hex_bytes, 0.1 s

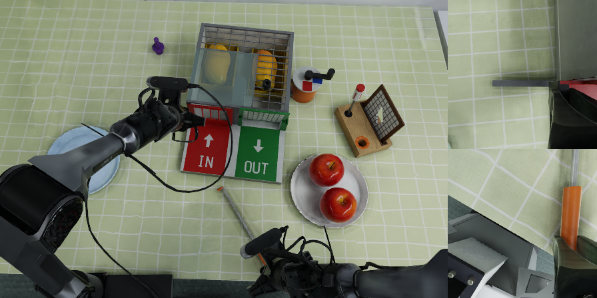R 104 835 57, -12 98 15, 87 3 50, 16. L -110 779 406, 6 87 48, 99 0 -13, 12. Camera 850, 0 92 38, 100 0 0

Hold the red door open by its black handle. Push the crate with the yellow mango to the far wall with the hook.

8047FC7FC800800800FFF8127FD7FC80281B7F1FFF
